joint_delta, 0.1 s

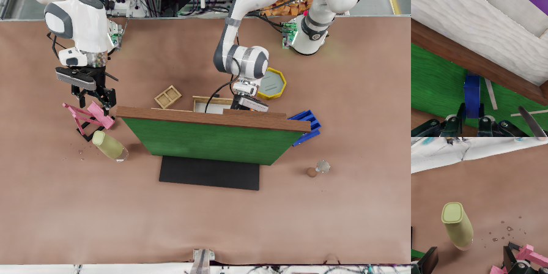R joints 9 -18 14 -147 -49 149 81, 495 -372 271, 55 -23 -81, -33 -94 5, 85. L joints -90 37 49 -119 152 156 134, 562 108 149, 87 -31 -39, -8 -85 51, 17. Camera 870 30 1042, -34 -1 -94, 0 100 -2

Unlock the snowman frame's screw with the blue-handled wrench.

L514482481484522456451483
